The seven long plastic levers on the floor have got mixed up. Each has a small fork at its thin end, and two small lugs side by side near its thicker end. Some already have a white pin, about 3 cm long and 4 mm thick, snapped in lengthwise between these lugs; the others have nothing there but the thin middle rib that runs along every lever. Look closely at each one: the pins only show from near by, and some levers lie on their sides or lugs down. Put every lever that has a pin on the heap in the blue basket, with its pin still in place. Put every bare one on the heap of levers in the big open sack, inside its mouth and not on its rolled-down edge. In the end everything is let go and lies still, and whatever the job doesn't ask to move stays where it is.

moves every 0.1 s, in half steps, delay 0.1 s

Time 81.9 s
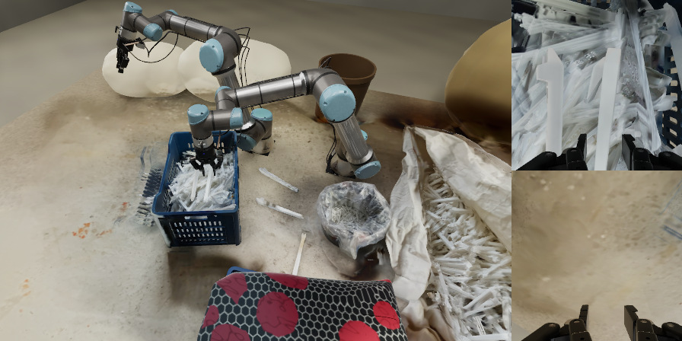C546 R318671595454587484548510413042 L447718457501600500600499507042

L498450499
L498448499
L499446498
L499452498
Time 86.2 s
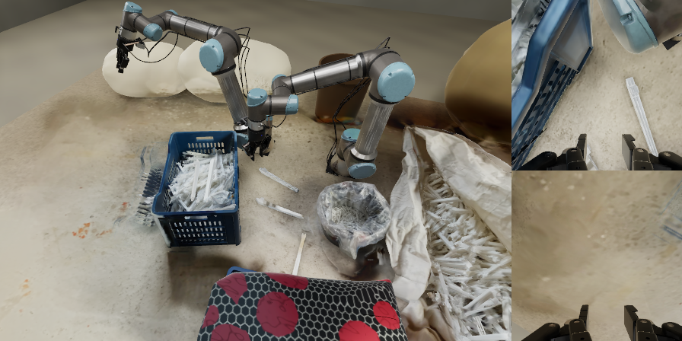C546 R318671595454587484548510413042 L500720482500600500582500557042

L616664542500456500500
L626660540501456502500
L623644534501458502500
L600612526501468502500
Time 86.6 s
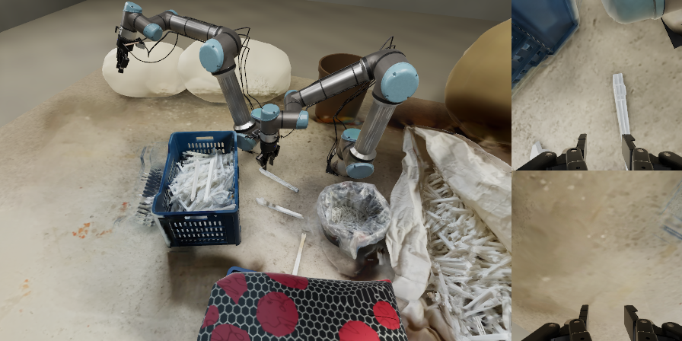C546 R318671595454587484548510413042 L513740487500600500570500571042

L568574515500478500500
L541542508500488500500
L522522505500494500500
L509510502
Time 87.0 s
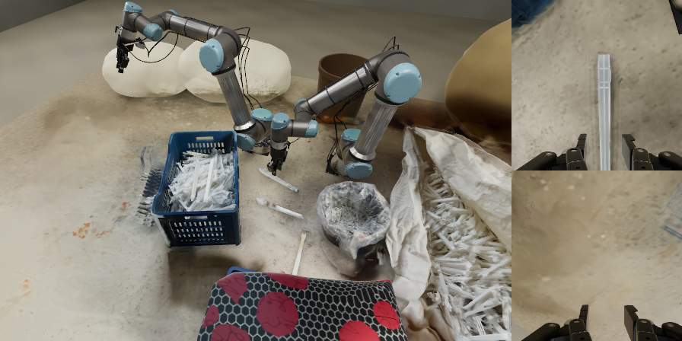C546 R318671595454587484548510413042 L523751490500600500562500579042

L504504501
hold
hold
hold
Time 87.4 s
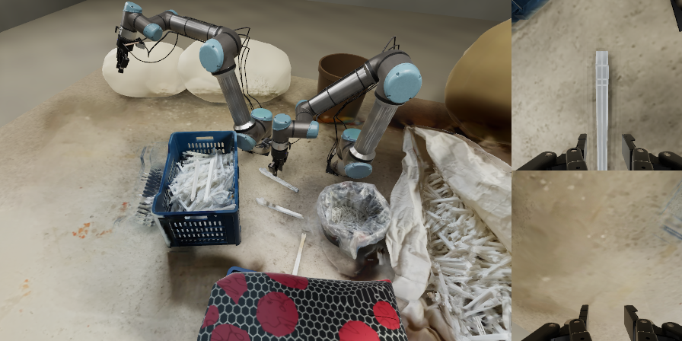C546 R318671595454587484548510413042 L524752490500600500561500579042

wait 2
L498512501
L499524498
L499536498
L501544498
L501544496
L501546498
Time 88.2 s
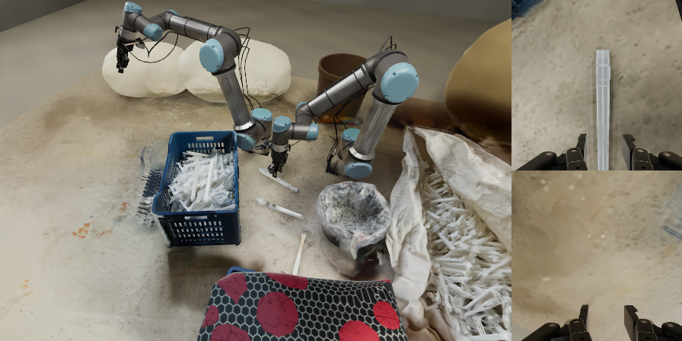C546 R318671595454587484548510413042 L523755490500600500561500579042

L501546498
L501542498
L502534499
L502528499
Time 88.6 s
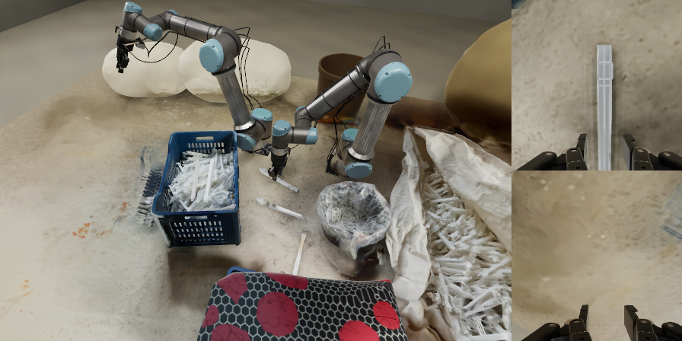C546 R318671595454587484548510413042 L523761489500600500561500579042

L502522499
L502520499
L502516499500500500460
L502512499500500500460
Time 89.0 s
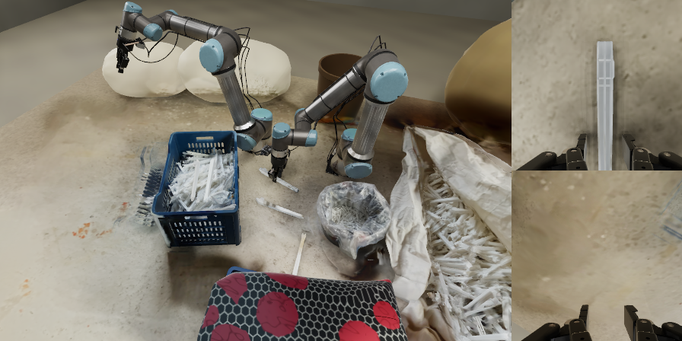C546 R318671595454587484548510413042 L524763489500600500561500579042

L500508500500500500460
L500504500
L500502500500500500473
L500502500500500500485
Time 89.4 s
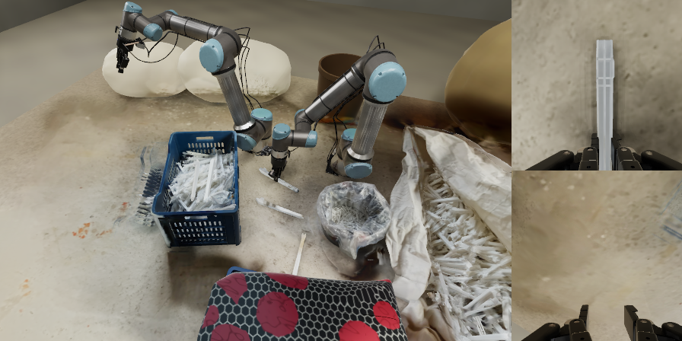C546 R318671595454587484548510413042 L524764489500600500561500579015

L502502499500500500485
L502502499500500500485
hold
hold
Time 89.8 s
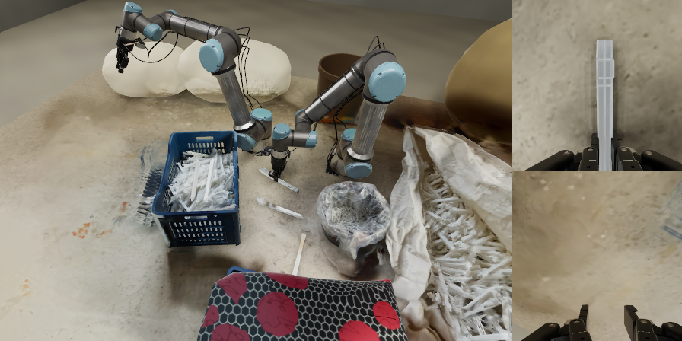C546 R318671595454587484548510413042 L523764489499600500561500579015

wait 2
L502488499
L502476499
L502464499
L498454501
L496450499
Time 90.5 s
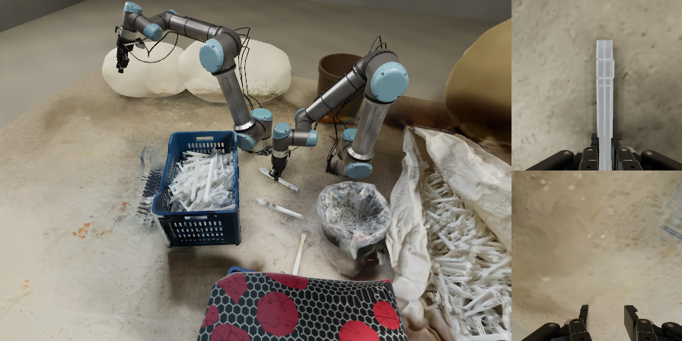C546 R318671595454587484548510413042 L524762489500600500561500579015

L498448499
L498452499
L498462501
L498474501
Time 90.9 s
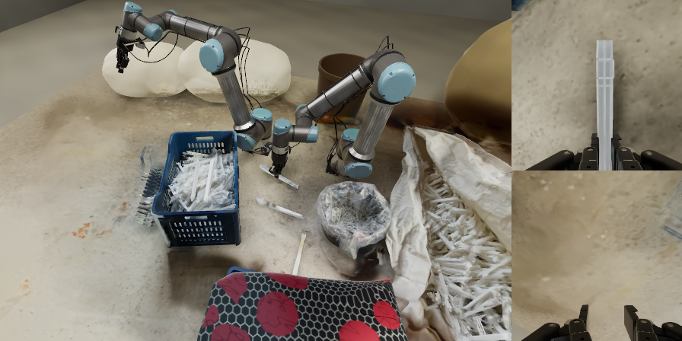C546 R318671595454587484548510413042 L524757489500600500561500579015

L498484501
L498490501
L498494501
L498496501
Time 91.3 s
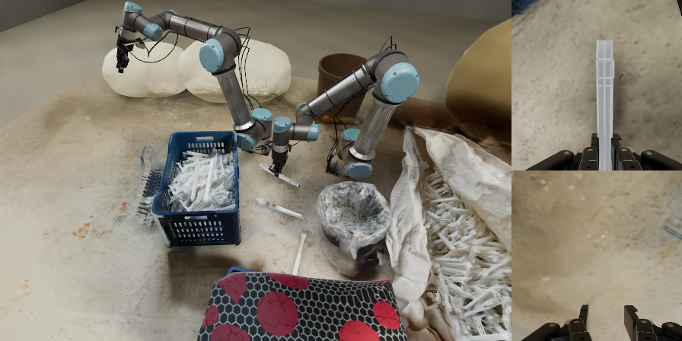C546 R318671595454587484548510413042 L524755489500600500561500579015

hold
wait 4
L496498493499496498490
L489488474499488498490
L479472443499474498490
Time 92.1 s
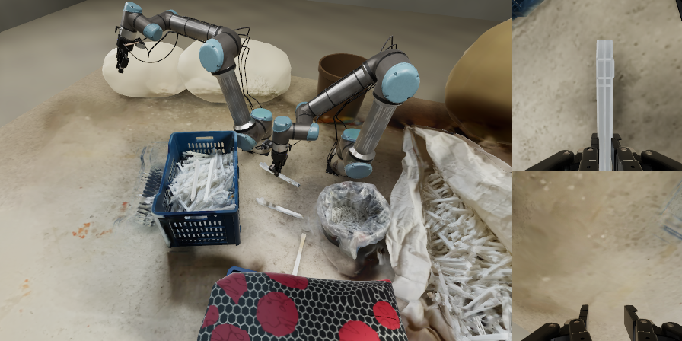C546 R318671595454587484548510413042 L523754489500600500561500579015

L472452402499458498490
L467430358498440501490
L472408311498424501490
L485388266498408501490
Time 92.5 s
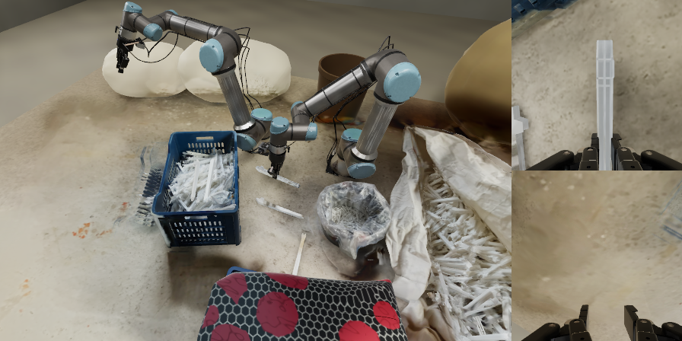C546 R318671595454587484548510413042 L520748477500600499545500589015

L493408307498426501490
L516396277498416499490
L546380248498408499490
L546402296498424499490
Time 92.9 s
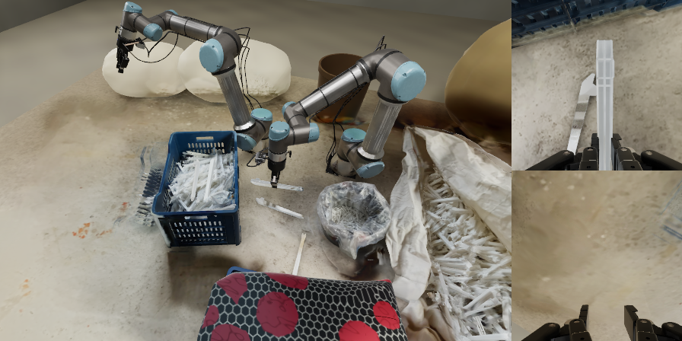C546 R318671595454587484548510413042 L519735450500600499511501599015

L581384262498412499490
L568414325499436498490
L606394289498420499490
L653374262498408499490
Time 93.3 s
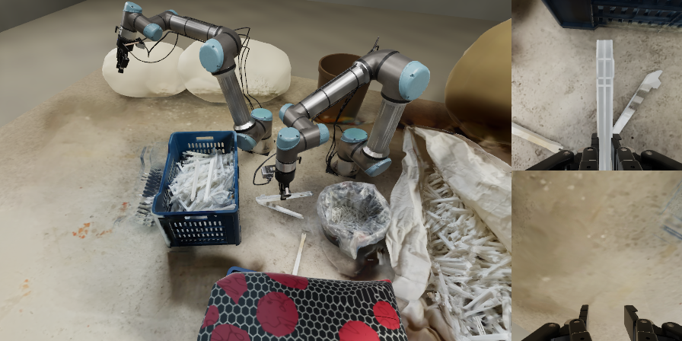C546 R318671595454587484548510413042 L526724427501600498482502598015

L635394304498424499490
L681378288498412499490
L640410348500434500490
L685394336499424498490
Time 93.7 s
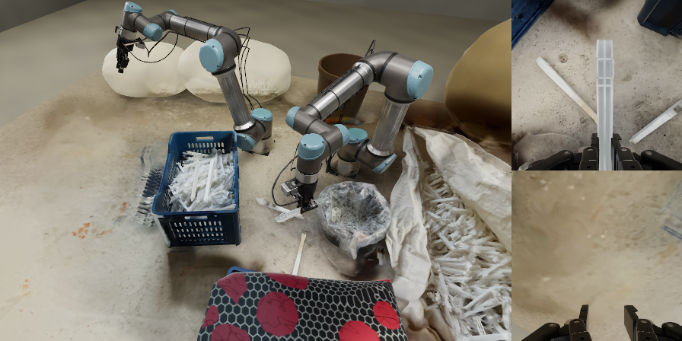C546 R318671595454587484548510413042 L544708399502600497446503584015

L644420380500442500490
L689404368499430498490
L726392369498422499490
L690412397498436499490
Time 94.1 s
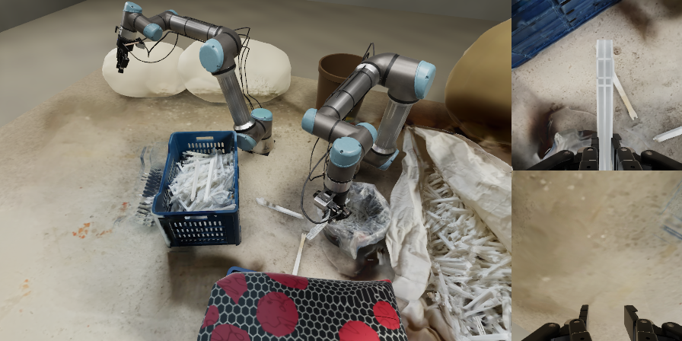C546 R318671595454587484548510413042 L562699385503600498428504569015

L715404403498432499490
L719406418499432498490
L720410433499434498490
L699420448499440498490
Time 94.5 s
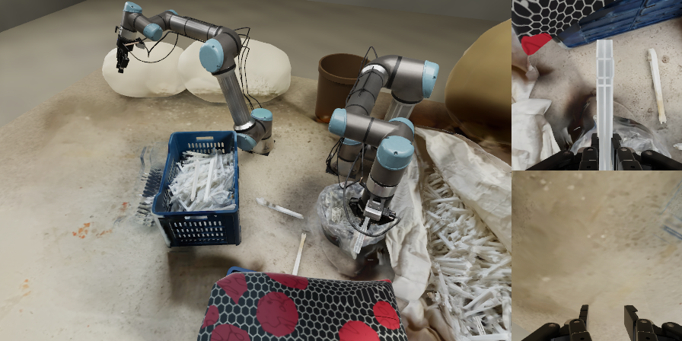C546 R318671595454587484548510413042 L587687372504600498411505545015

L656438466499454498490
L605460481500470500490
L562478490500482500490
L534490495500490500490
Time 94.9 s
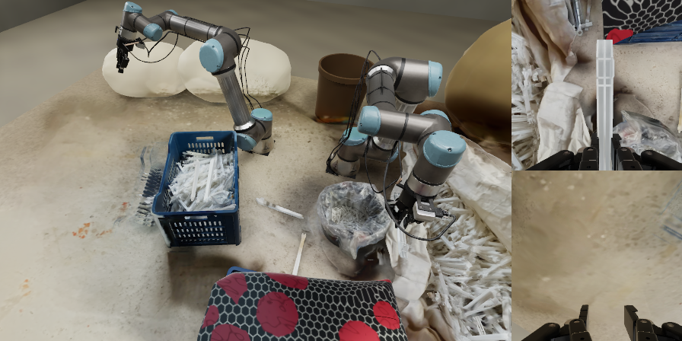C546 R318671595454587484548510413042 L607679367505600499404505526015

L516496498
L508500498
L504500499
hold
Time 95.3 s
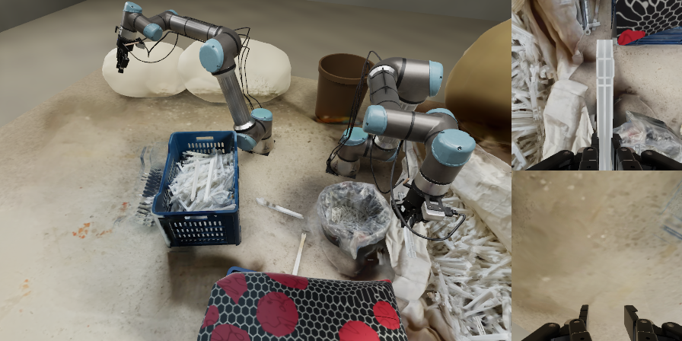C546 R318671595454587484548510413042 L610678367505600499403505523015

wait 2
L510510483
L544538439499502498490
L598582377497502495490
L663634317496502493490
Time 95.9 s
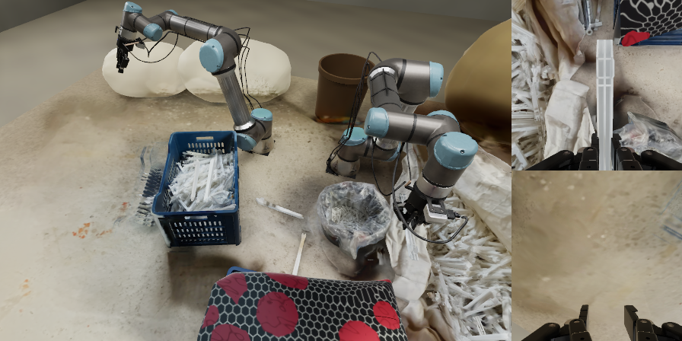C546 R318671595454587484548510413042 L612679364505600499403505523015

L647620342496500493490
L699658320496500491490
L657622371498500492490
L705658360497500490490
